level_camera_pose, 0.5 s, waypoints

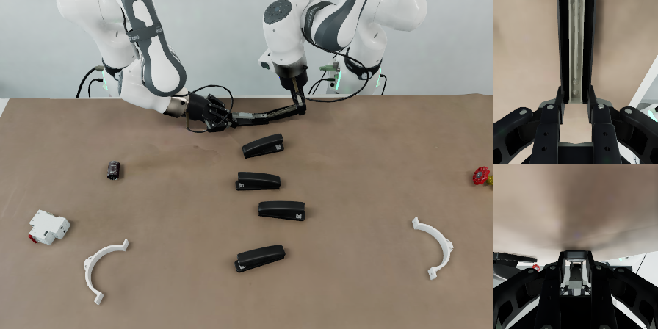R -27 875 785, 84 53 9, -11 0 99, 29. L 175 843 810, 28 96 3, -13 1 99, 26. Camera 891, 1 81 58, 100 -2 0
R493719446584553509489500599029 L544711452528596503487501599026

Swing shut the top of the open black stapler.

R493719446584554509489500599000 L536696451553584507488500599000
